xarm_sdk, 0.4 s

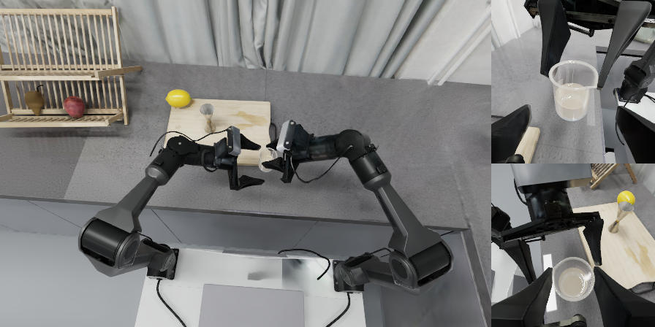R 240 -11 227, 16 76 -63, 98 -21 -1, 48. L 235 16 184, 10 -92 -38, -99 -12 2, 100. Camera -119 39 872, 46 1 -89, 7 -100 2
right.set_servo_cartesian([240.1, -11.0, 226.9, -179.1, -50.7, 77.2])
right.set_gripper_position(412)
left.set_servo_cartesian([235.3, 15.6, 184.2, 177.1, -67.8, -80.3])
left.set_gripper_position(850)

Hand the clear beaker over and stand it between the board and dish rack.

right.set_servo_cartesian([240.2, -11.0, 227.2, -179.1, -50.7, 77.3])
right.set_gripper_position(358)
left.set_servo_cartesian([241.4, -8.0, 184.7, 178.9, -67.8, -84.1])
left.set_gripper_position(728)
